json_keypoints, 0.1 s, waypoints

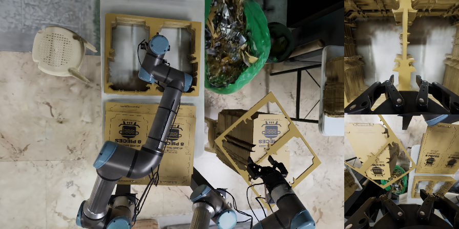R 374 -318 1181, 50 1 -87, -1 100 1, 88. L 888 95 849, 18 0 -98, 3 100 0, 70. Camera 604 196 2089, -5 -16 -99, 0 -99 16
{"right": {"points": [314.5, -319.9, 1284.8, 374.9, -372.2, 1180.4, 373.7, -264.7, 1181.2]}, "left": {"points": [866.3, 95.2, 967.0, 888.8, 139.9, 848.9, 886.5, 49.6, 848.9]}}

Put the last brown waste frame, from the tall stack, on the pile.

{"left": {"points": [865.1, 95.0, 982.8, 889.1, 139.7, 865.2, 886.5, 50.0, 864.8]}}
